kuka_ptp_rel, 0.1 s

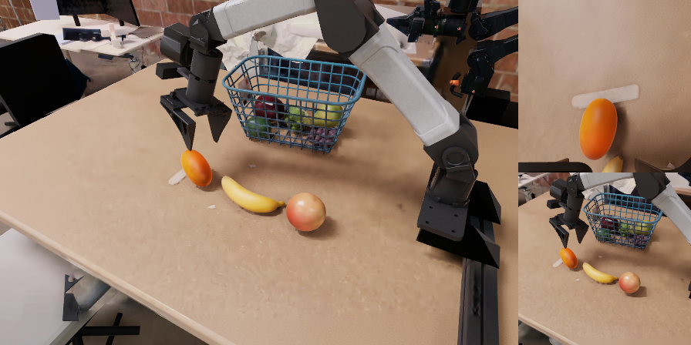R joints 5 140 119 -53 -8 19, 497 81 102, 28 16 -95, -19 -96 -21, 74. Camera 68 552 515, 40 -66 -63, -86 -50 -2

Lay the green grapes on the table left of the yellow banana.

PTP_REL {A1 -0.44, A2 -0.87, A3 0.49, A4 -1.80, A5 0.50, A6 -0.02}
GRIP(73.6)
